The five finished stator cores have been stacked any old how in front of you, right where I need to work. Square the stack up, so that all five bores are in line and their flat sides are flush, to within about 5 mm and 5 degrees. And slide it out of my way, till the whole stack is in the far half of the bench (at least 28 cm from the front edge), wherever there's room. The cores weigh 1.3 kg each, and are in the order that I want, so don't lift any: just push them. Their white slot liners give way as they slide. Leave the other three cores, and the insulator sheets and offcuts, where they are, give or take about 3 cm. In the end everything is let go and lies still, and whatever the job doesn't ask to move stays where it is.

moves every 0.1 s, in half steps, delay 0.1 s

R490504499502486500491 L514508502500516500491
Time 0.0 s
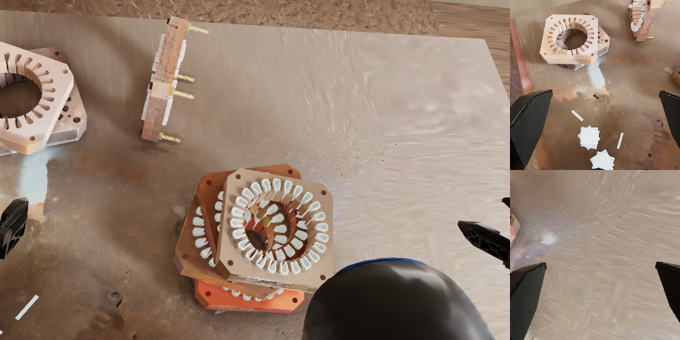C558 R611640324456562565586508551082e633630261 L475623305518563576598498479082e476616241

R481506495502472500491 L527516506502534498491
R472508496504464499494 L541524510504546499495
R464508495506460499500 L547526513504548499500
R458510494506460501500 L557532512504550499500
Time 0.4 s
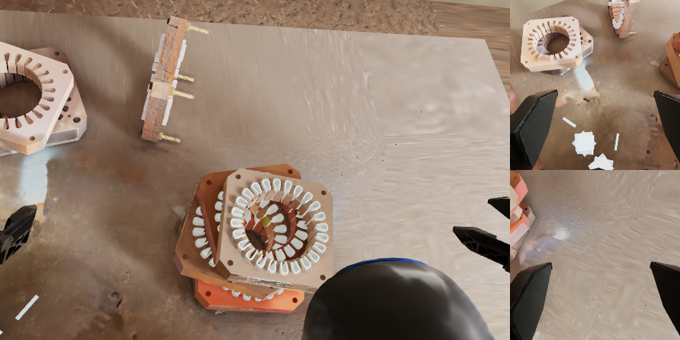C558 R608641323445561558577509563073e633630260 L480626306531562572592497462074e477616240

R456512494506460501500 L565534514504550499500
R451514491506460501500 L573536513505550497500
R449514490506460501500 L575536515505550497500
R445516490504460501500 L579538516507550497500
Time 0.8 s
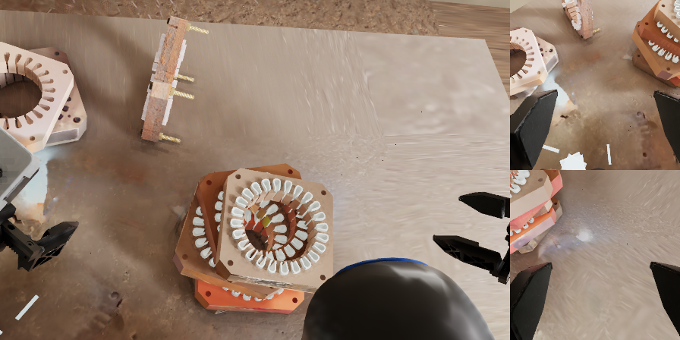C558 R600644322433558546560508579073e633630261 L490633309551561561578497437074e476616241

R443516488504460499500 L577538515507548497500
R461512490504472499500 L553524508505532497500
R461512490504472501500 L551522510505532497500
R457512490504468501500 L557526512507538497500
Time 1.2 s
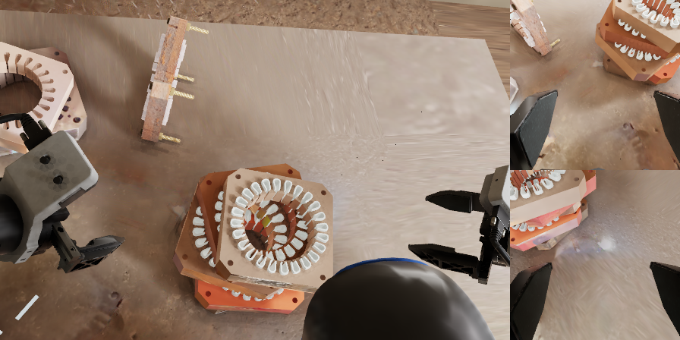C558 R592646321425557533543506590073e633629264 L502639311566559546559496419074e475617246

R449514488504460501500 L569532514507546497500
R453514489504462501500 L559528513507542497500
R469512493502474502500 L539516510506530499500
R475510492500478502500 L531512511506526499500
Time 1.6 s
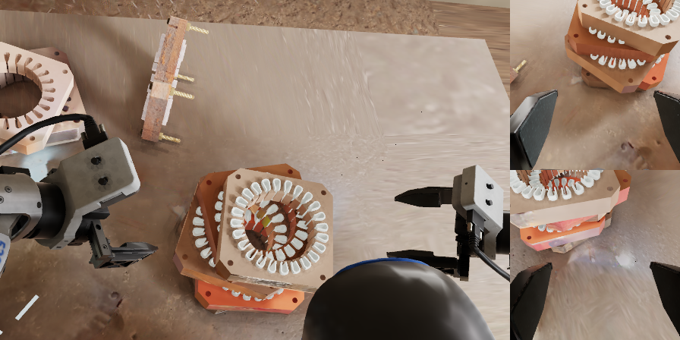C558 R584648320419556518524504597073e633628268 L513646313577557528537496407074e474618254

R479508493502478502500 L527510510506526499500
R479504495502478500500 L527508508506526499500
R482506495502482500500 L519504507506520499500
R486504496502484500500 L515502506506518499500
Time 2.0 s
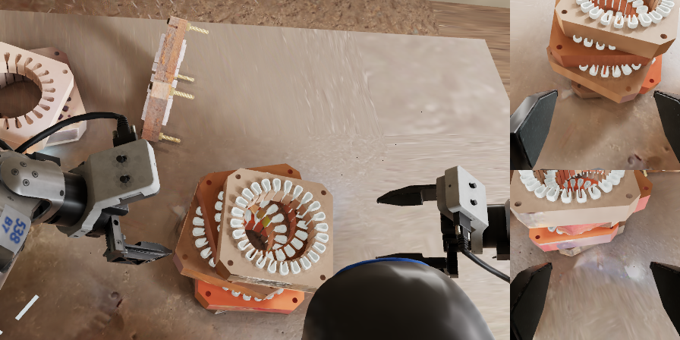C558 R580649319417556508511503599073e632627271 L518649314581556516522496403074e473620261

R488504496502484502500 L513500506506518499500
R488502498502484500500 L513500506506518499500
R488502496500484500500 L513498506506518499500
R488504496500484500500 L513500506504518499500
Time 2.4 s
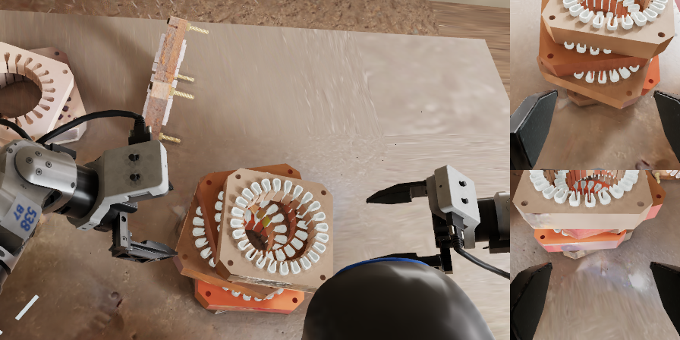C558 R578650318417555501502502600073e631627274 L521650314583556508511497401074e474621265

R492504497500488500500 L509496505504512499500
R496502497 L504494503504506499500
L500490502
R498494500 L502490502
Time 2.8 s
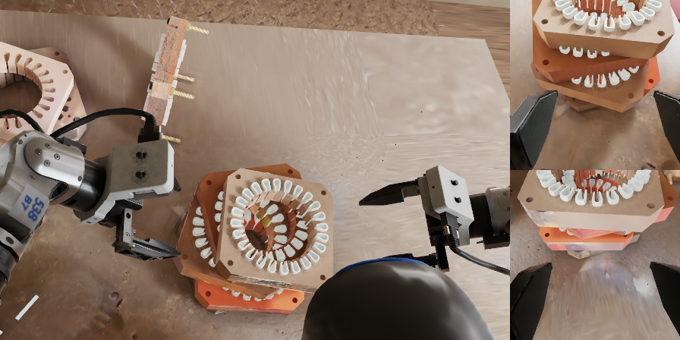C558 R577651318417555495496503600073e631627276 L522651315583555503505497400074e475622268

R498494502 L502490502
R498494502 L502490502
R498496502 L502490502
L502492502
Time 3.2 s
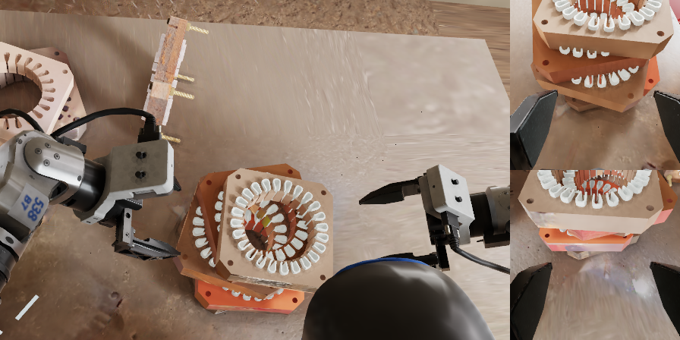C558 R577651318417555495496502600073e631627276 L522651315583555503505498400074e475622268

Re500492498 L502494502
Re501490496
hold
hold
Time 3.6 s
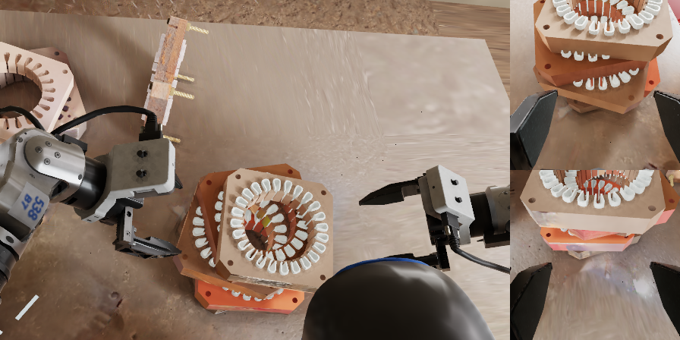C558 R577651318417556495495502600073e631626276 L522650315583555503505499400074e475622268

hold
hold
R481502493500508500500 L524502504500506500500
R460506486500516500500 L547506509500514500500
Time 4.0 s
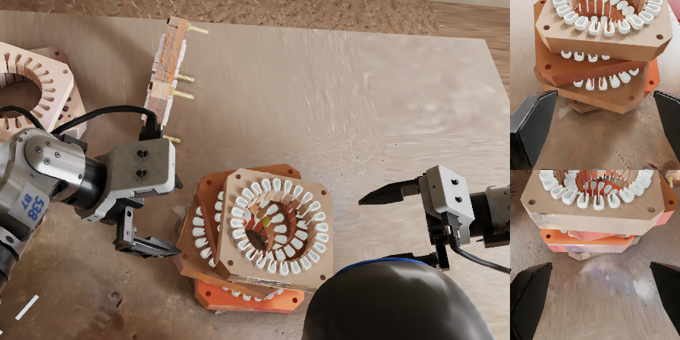C558 R576651318417555496496502600073e631626276 L523650315583555503504499400074e475622269

R451504479500516500500 L555508510500516500500
R452500481502514500500 L545508511500514502500
R468500485502508500500 L528506504500506502500
R478500487 L516504498
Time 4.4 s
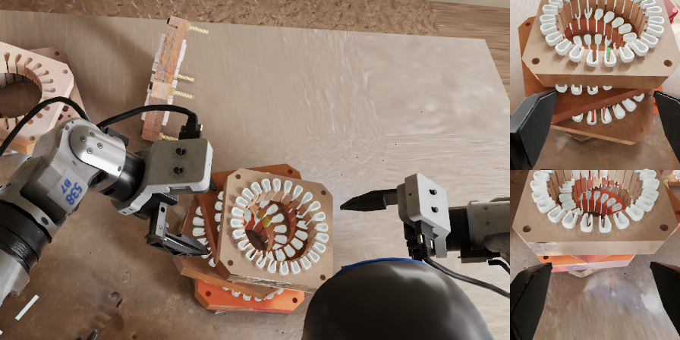C558 R569651316416555504505502600073e631625274 L532651316584554494494499400074e477623275

R487500492 L511500496502500500500
R489498494500498500500 L513498494
R491498495 L513496496500504498500
R493498495500496502500 L513496494
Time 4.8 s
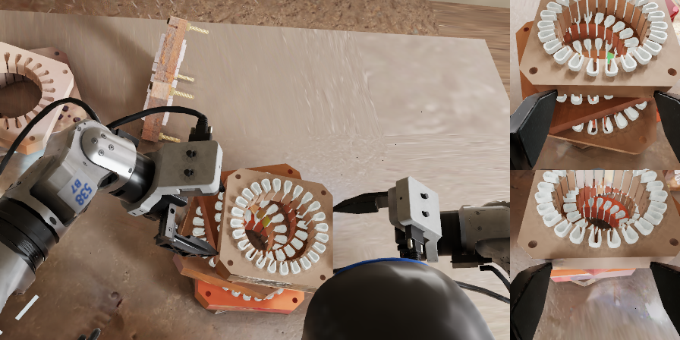C558 R567651315417555505506501600073e631625275 L534651316584555495494499400074e477623276

R487496504501490504500 L508496497500498498500
R484494512503482507500 L506494499503492496500
R481498517501478506500 L506494501503488496500
R483502518499478506500 L506494501503486496500
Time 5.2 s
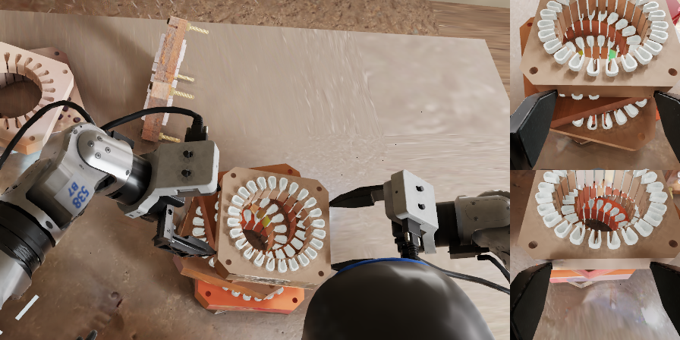C558 R566650316417555500501500600073e630626278 L532651316583555498499499400074e477623274

R485504516497480504500 L508494501503486496500
R486504512498482502500 L510494499503490494500
R487504508500484502500 L512494500503492494500
R487504508500486502500 L510494501503492494500
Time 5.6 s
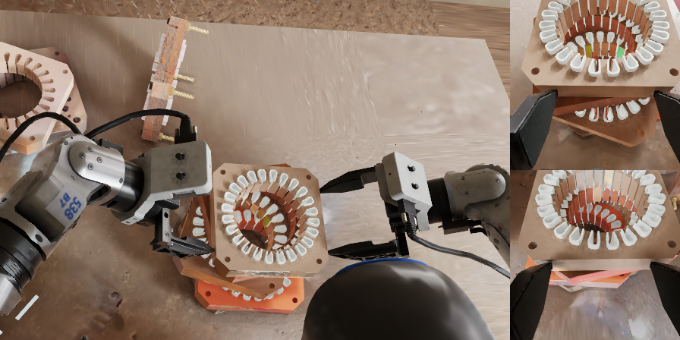C558 R564650320416554492491501600073e627630285 L531651317583555507509500400074e476622271

R487504508500486502500 L510494501503492496500
R485502508500484502500 L510494501503492496500
R485500504502486502500 L512494502503496496500
R488500500501490504500 L512494502
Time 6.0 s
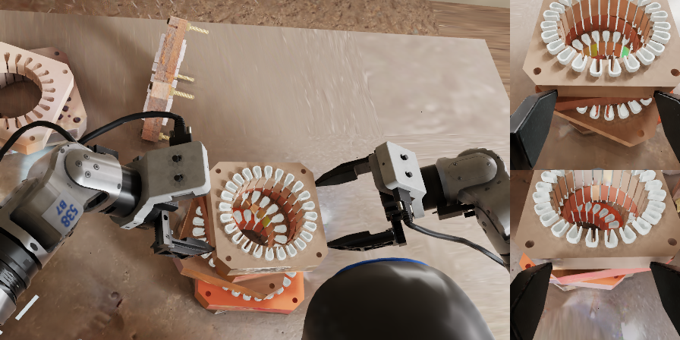C558 R563651322417555486484502599073e624631289 L530651317582555512515500401074e475622269

R488498496501494504500 L512494500
R489498494501494504500 L512494500
R489498494502494502500 L512494500
R489498494502494502500 L512494500
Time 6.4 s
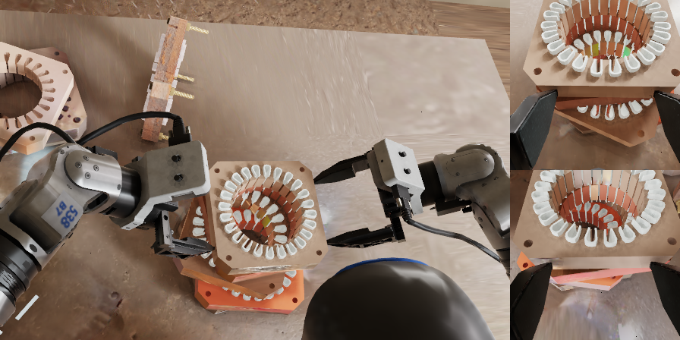C558 R563651323417554485483502599073e624632290 L530651317582555513516500401074e475622269

R489498492502494502500 L512494500
R489496492501496504500 L512494500
R489496492501496504500 L512494500
R488496498502488502500 L514494498503496496500
R487498504502480502500 L517494496503490494500
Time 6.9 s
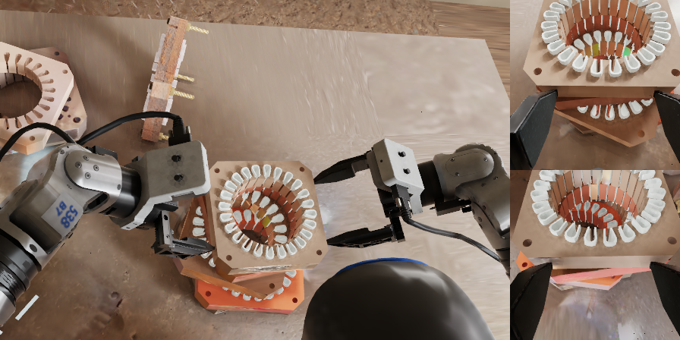C558 R563652323418555485483502599073e623632291 L530651317582555513516500401074e475622269

R487498508502474502500 L517494492503484494500
R487500506501472504500 L520494491503484494500
R488500498499480504500 L520494491503492496500
R489500494500488502500 L519494493
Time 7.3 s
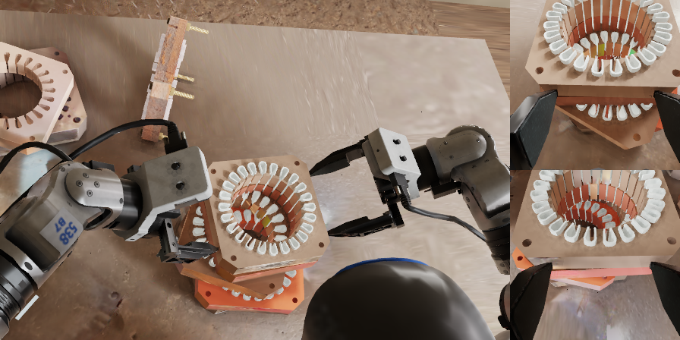C558 R562652326419554477473502596073e620633294 L530651317580555523527500404074e474621265

R499500496500496500500 L505500497498502498500
R510502501500500498500 L492504497498500500500
R510518501 L493520495
R508534501e507498493 L495538495
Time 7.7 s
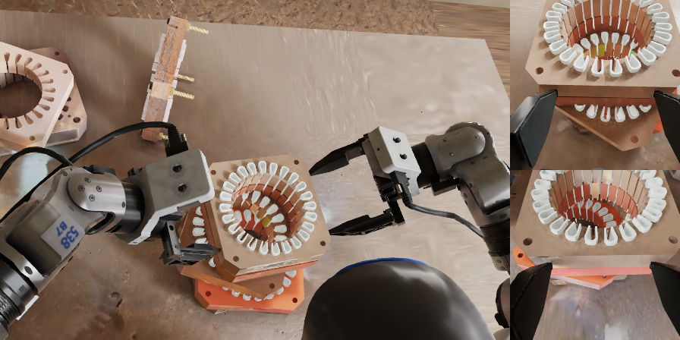C558 R563652326420554475472502596073e619633295 L531651316580554524528500404074e474621265

R498534500e503498496 L496542499
R492524499 L502530502
R486508498 L508514503
R484500496 L510508501500502500500
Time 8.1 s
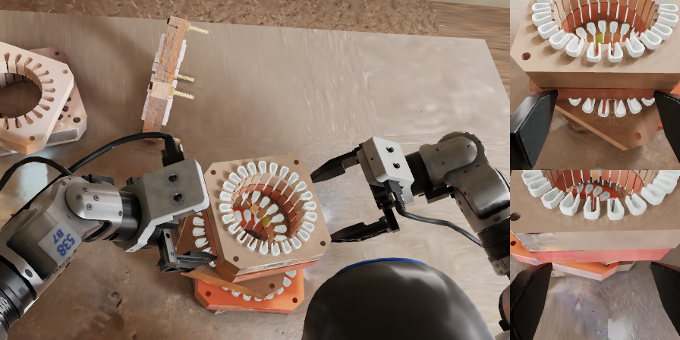C558 R564657326420555475472503596073e620633294 L531655316581554523528500404074e474622265

R485496494502494502500 L514502498500506498500
R481494489501492504500 L519496497503508496500
R479492479501502506500 L512496498503520496500
R472490468503514508500 L506496499503532496500
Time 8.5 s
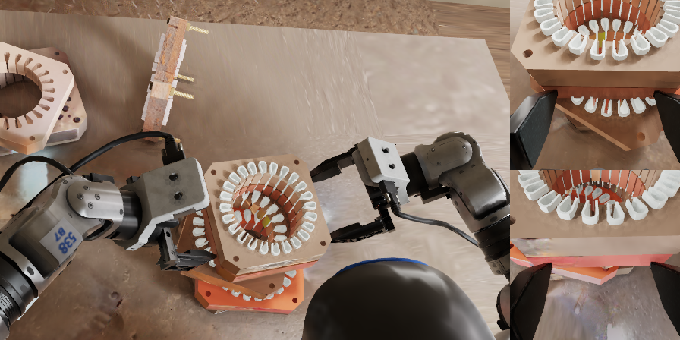C558 R563658326420555476473502596073e620633294 L531656317581555523527499404074e474623266

R469486461502520510500 L500498502505538497500
R464482458501520510500e527478466 L498498500503540496500
R466480469501510510500e515484482 L503498496503528496500
R468480471502508510500 L503500496500526498500
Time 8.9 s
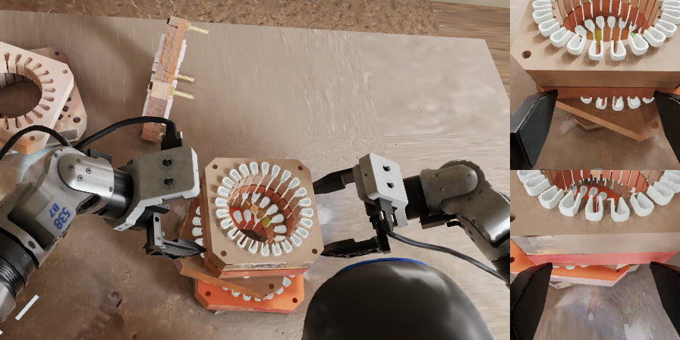C558 R562658322418556490489502599073e625631288 L529656318584554510511500401074e475624271

R468482473502508512500 L503500496500526498500
R468480471504510513500 L502502498500526498500
R468480473502510512500 L505500497500526498500
R470478473502510512500 L505500497500526498500
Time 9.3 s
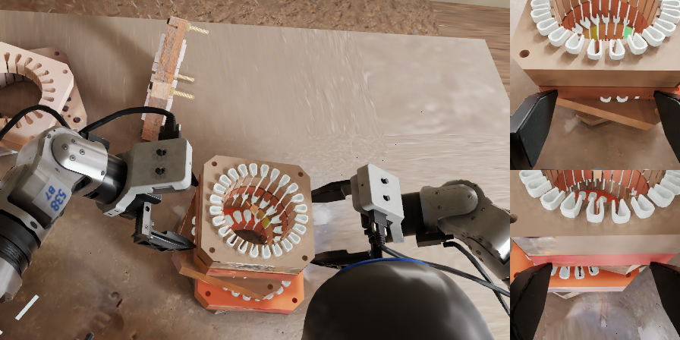C558 R560658320417556499499502600073e627628285 L527656319584554500500500400073e477626275

R470478473502512512500 L505500497500526498500
R471478478504508513500 L507500495502522498500
R474478484504500511500 L509500493502516498500
R477478489504496511500 L511498492500510498500
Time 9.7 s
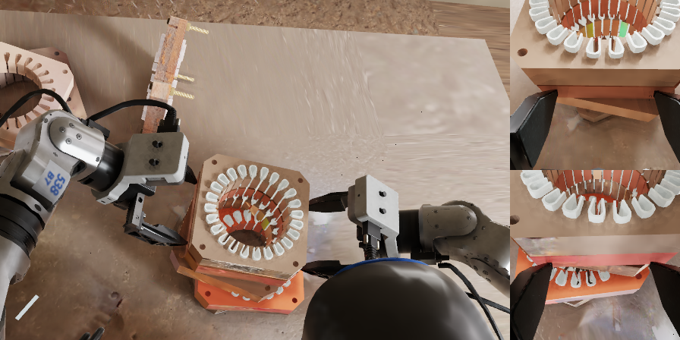C558 R559658317417556507509502600073e628626282 L526656320584554492491500400073e478627278

R479480489502494510500 L513498492500508498500
R479480491504494511500 L513498492500508498500
R479480491504492513500 L513498492500508498500
R479480491504492513500 L513498492500508498500
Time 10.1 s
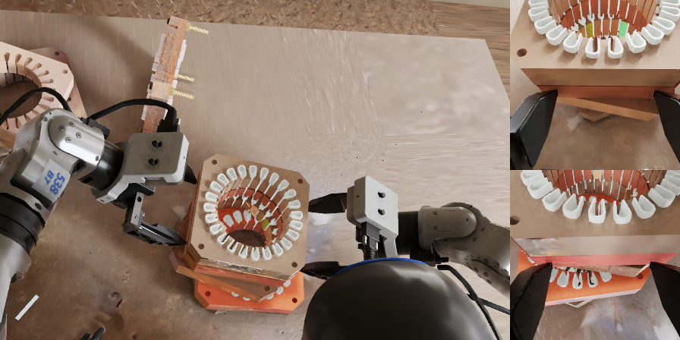C558 R559658317418556507510502599073e629625281 L526656320584554492490500400073e479627278

R479480491504492513500 L513498492500508498500
R479480491504492511500 L513498492500508498500
R476478486504500513500 L511498494500516498500
R472476482504508513500 L510500498500522498500
R471476478504514513500 L508500499500528498500
R469474479504516513500 L508500499500528498500
R472476484504518513500 L512498502500528498500
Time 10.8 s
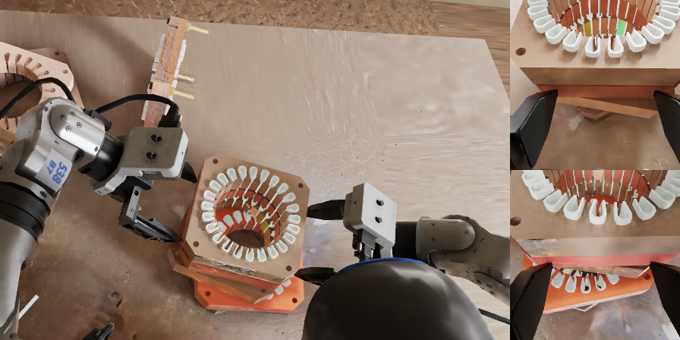C558 R558658315418556514518502598073e629623280 L525657321583554485482499402073e481628282

R476478486504520511500 L514498504500530498500
R479478491506512511500 L516496500500524498500
R482478495506504511500 L517498496501516496500
R497490495503500507500 L501500496499502496500
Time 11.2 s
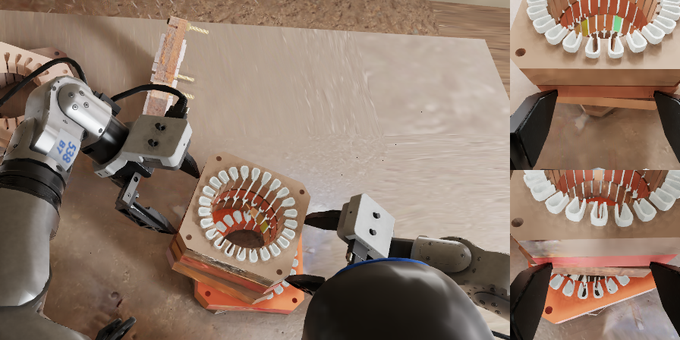C558 R557657313421557523529501596072e629621278 L525657322580555476471500404073e485627287

R509502495498498500500 L486502502498496500500
R509518495 L488520500
R509540495 L490538501
R504540501 L500538500
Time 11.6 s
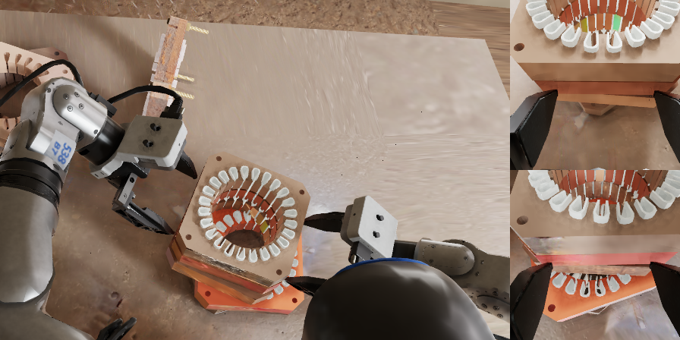C558 R557658313420556523528502596072e630620277 L524658322581554476472499404073e485627287

R499530504 L506528501
R495516503502500500500 L508516499
R492508503 L513512496500504502500
R486494500503498505500 L517506492500506500500
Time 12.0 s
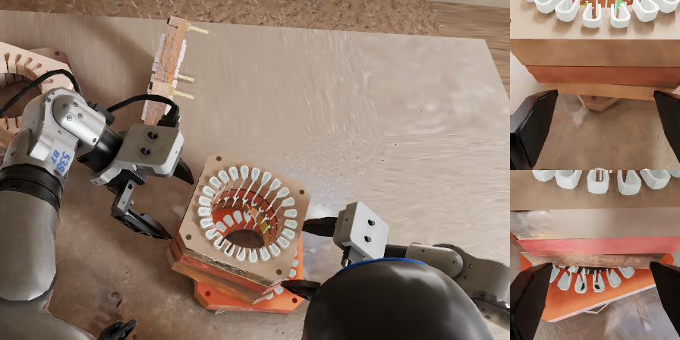C558 R557662313420556523529502596072e630625278 L524662323581554477472500404073e486629288

R482486497505496509500 L522504491498510498500
R491484495504488511500 L533500485499506496500
R497486492503482508500 L540498478499502494500
R497488492503482508500 L540498478
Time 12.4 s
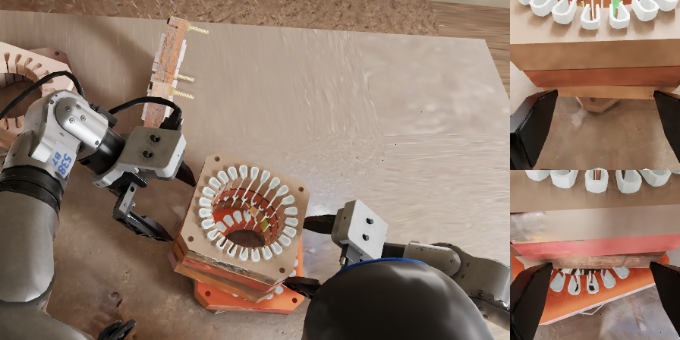C558 R557663314420555523528501596072e630625278 L525662322581555477473500404073e485629287

R501490492503482507500 L540498478499500494500
R503490494503482507500 L540498476499498494500
R505490495503482505500 L542498474499496494500e490480484
R505490495503482505500 L542496474499498496500e494480489
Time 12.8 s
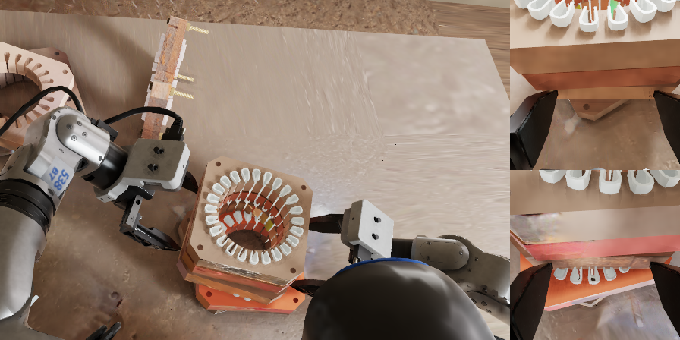C558 R559662314418555516520502598072e630624278 L527662320582554483479501402073e482627283

R503490494503484505500 L540498476497500493500
R503492494503486505500 L540496476497500492500
R501492494503486507500 L540494476497500492500
R501492494503484507500 L540494474497500492500
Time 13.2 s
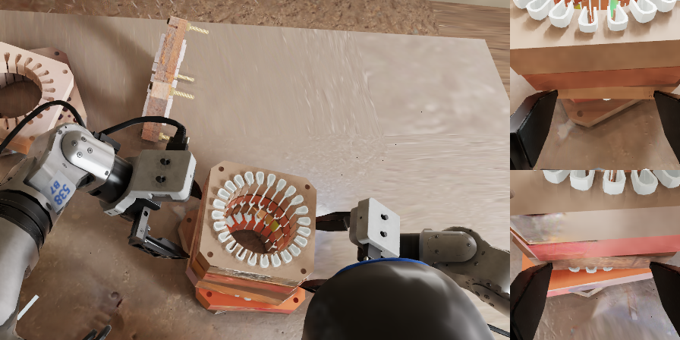C558 R561662314417555510513501599072e630624277 L529662318583555489486501401073e480624280

R499492494503488507500 L536494477499504492500
R493492493501492506500 L533494481499508494500
R491492495501496506500 L531494484499510494500
R489492494501496504500 L528494486499512494500
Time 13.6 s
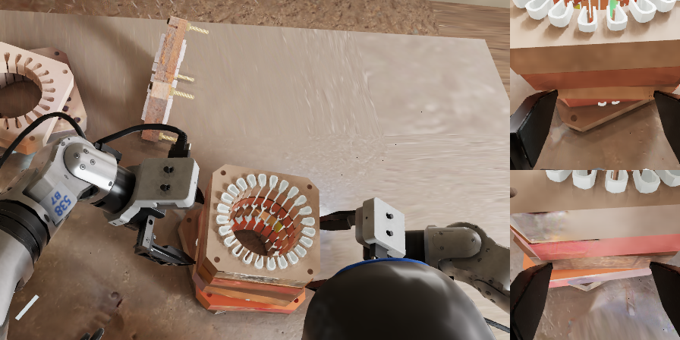C558 R563662314417555507509501600072e630624277 L530662316583555492490501400073e478623278

R489492494501496506500 L528494486499512492500
R489492492501496506500 L528494486499512492500
R489490492501496506500 L528494486499512492500
R489492492501496506500 L528494486499512492500
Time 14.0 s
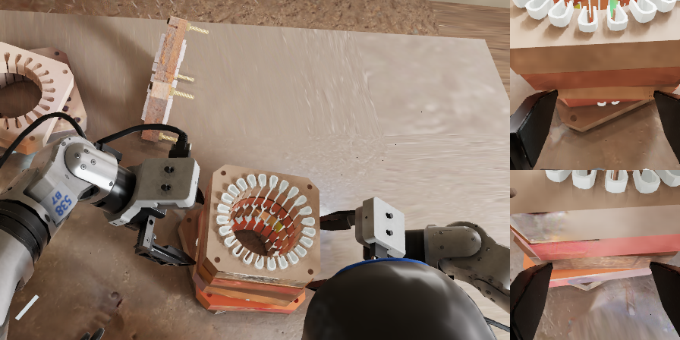C558 R563662314417555506509502600072e630624277 L530662316583555492490500400073e478623277

R490490497503490507500 L530492486501504492500
R494490501503484507500 L530492486501496492500
R491488505505478507500 L529494484501490494500
R488488502505474509500 L525494483499486496500
R486488496503480508500 L524494485499492496500
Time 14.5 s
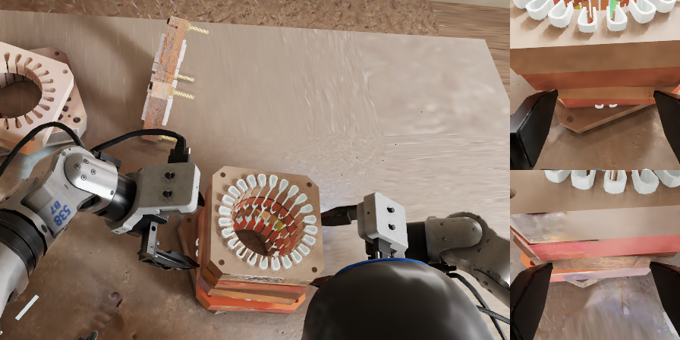C558 R563662315416555501502501600072e630626279 L530662316584555498497501400073e477622275

R487488492503486508500 L524494487499502494500
R501498494500496502500 L509500493499504496500
R516506498499504496500 L492506497496502499500
R516490504499500496500 L492488499496498499500
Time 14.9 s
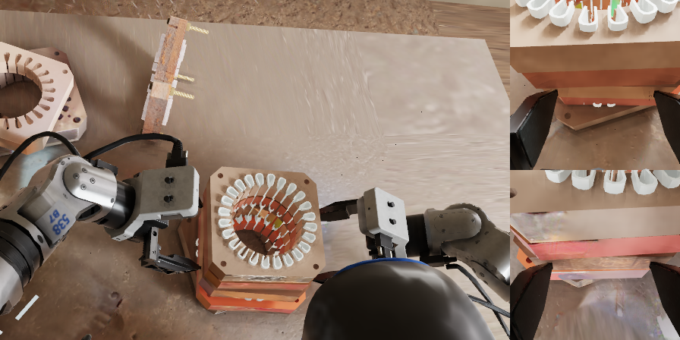C558 R564662316416554498498501600072e629628280 L530662315584555502502501400073e476622273

R512470512499496496500 L492472501496494501500
R498464514500492500500 L498470500498490502500
R494476513498492500500 L506480499498492500500
R489490506498494502500 L512492498
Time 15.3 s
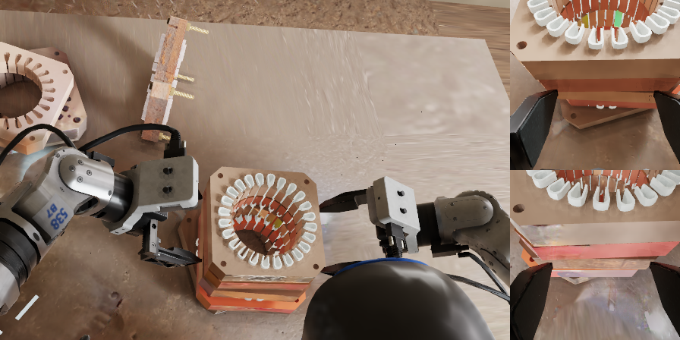C558 R565658317417555496495500600072e629626281 L530657316583555504505500400073e476620272

R490498501 L514496498498500498500
R493500495500496502500 L517494496500504498500
R489496494501494504500 L519492495501506496500
R491496493501494504500 L517492494503506496500
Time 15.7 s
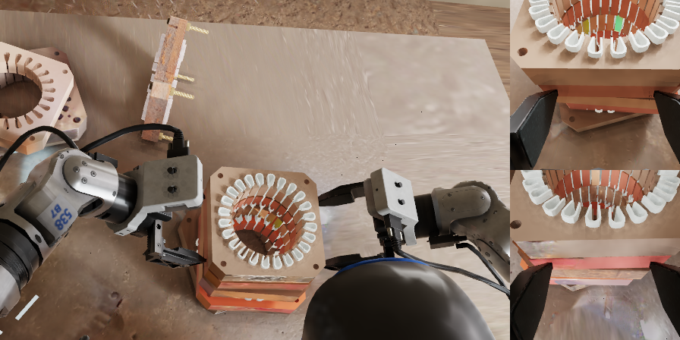C558 R563657318416554494494501600072e628627283 L530657316583555505507499400073e476620271

R490494488501502504500 L521490495503514494500
R488492482503508505500 L523490495503522494500
R487490482503508507500 L523490495503522492500
R486486486503500508500 L521490493505518493500
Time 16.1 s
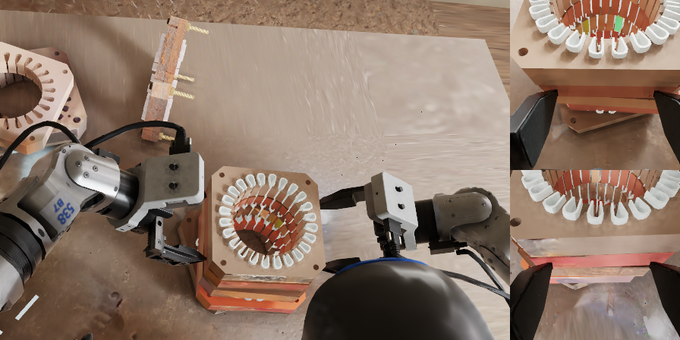C558 R564657317417555498498501600072e629626281 L530657316583555502504499400073e477620273

R483486489503496508500 L520490491505512495500
R485486492503494508500 L520490491505512495500
R485486492503494508500 L520490491503512494500
R485486492501494508500 L520490491503512494500
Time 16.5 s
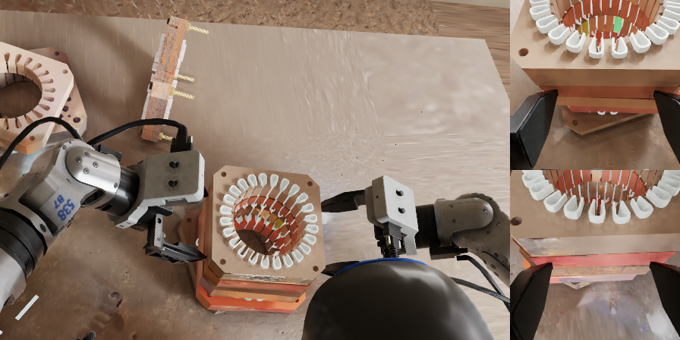C558 R564657317417555499500501600072e629625280 L531657316584555501502499400073e477620274

R485486492501494508500 L520490491503510496500
R485486492503494508500 L520490491503510496500
R485486492503494508500 L520490491503510494500
R485486492503494508500 L520490491503510494500
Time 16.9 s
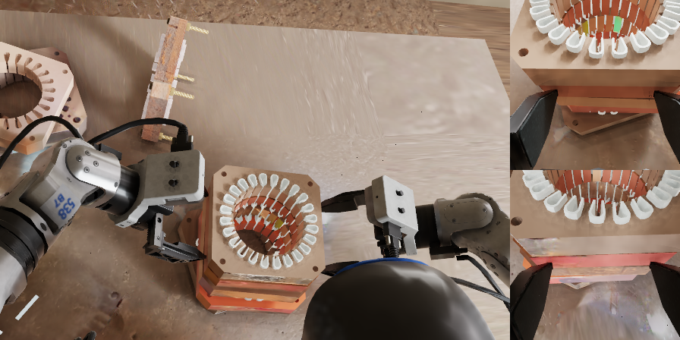C558 R564657317417555499500501600072e629625280 L531657317584555501501499400073e477620274

R485486492503494508500 L520490491505510495500
R483486489501488508500 L518492487503506494500
R482486487501482510500 L517492482503500496500
R484486487503492508500 L518492485501508496500
R486486486505506509500 L520492489501520496500
R486486486503506507500 L521494493501522494500
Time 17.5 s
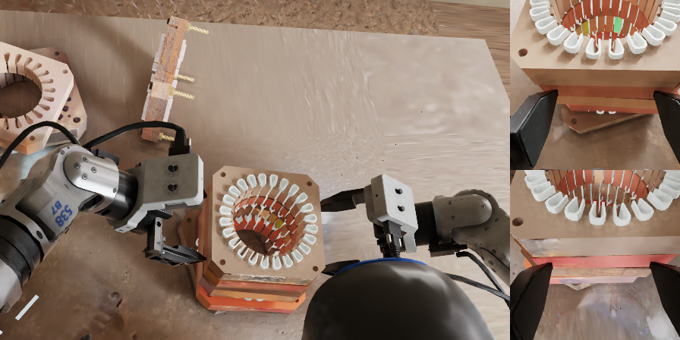C558 R564657317417555498498501600072e629625281 L530656316584555502503500400073e477620272

R484486487503500508500 L519492493503516494500
R497494493499498504500 L501498494500504498500
R508500497498498500500 L486504498500496502500
R516500498 L480504499
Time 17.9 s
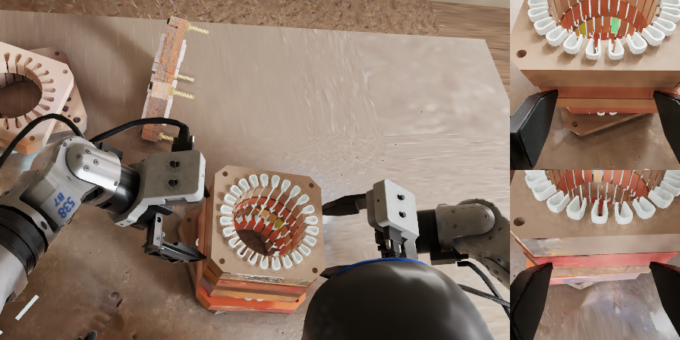C558 R564657316417555501502501600072e630623279 L531656316584554499499500400073e477620274

R522502501 L476506500
R517530496 L483536491
R507556491504496501500 L490566482498498502500
R502572486502494500500 L497578477498496502500
